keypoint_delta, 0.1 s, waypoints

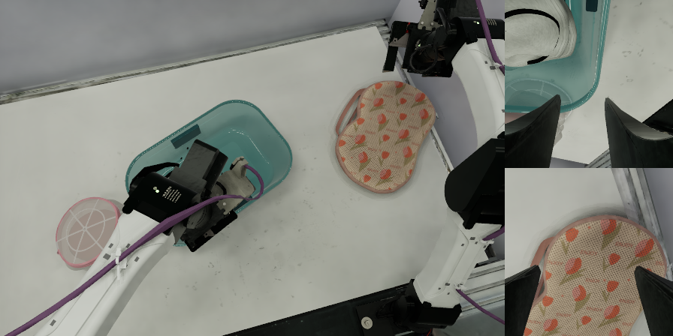R 362 654 476, 6 84 54, 99 1 -13, 91. L -116 660 104, 9 99 11, 62 2 -79, 46. Camera 792, 0 94 33, 100 0 0

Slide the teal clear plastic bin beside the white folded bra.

R502493496498504492498502496 L502494499497499494507503490
